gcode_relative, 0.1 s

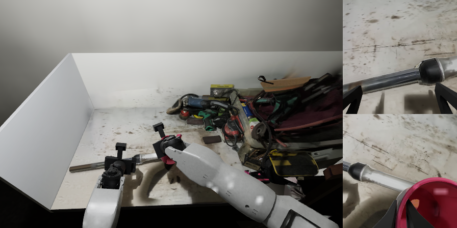R 625 99 176, 58 27 -77, 46 -88 3, 11. L 596 285 108, 79 7 -61, -1 -99 -13, 89. Base. Camera 156 62 836, 72 -1 -69, 0 -100 1

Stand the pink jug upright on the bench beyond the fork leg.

T1 G91 G1 X0.0 Y0.0 Z0.0 A0.0 B0.0 C0.0 S0.0
T2 G91 G1 X0.0 Y0.0 Z0.0 A0.0 B0.0 C0.0 S89.2
M100 (base) 4.2 2.4 0.0
